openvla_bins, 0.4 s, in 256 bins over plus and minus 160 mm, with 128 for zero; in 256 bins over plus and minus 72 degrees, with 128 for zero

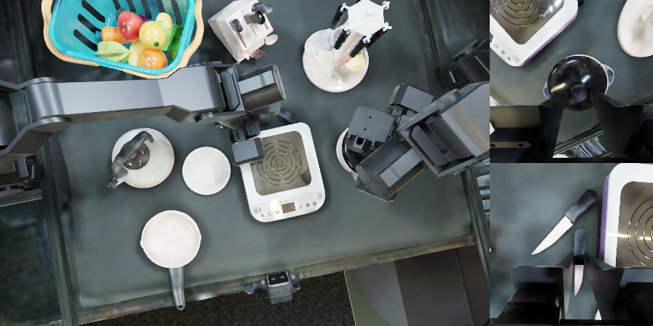R 7 -86 696, 29 5 96, 24 96 -12, 13. L 243 -29 614, -1 5 100, 40 -92 5, 39. Camera 702, 0 -7 -100

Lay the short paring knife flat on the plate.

124 128 112 129 128 145 0 128 127 113 128 128 128 198
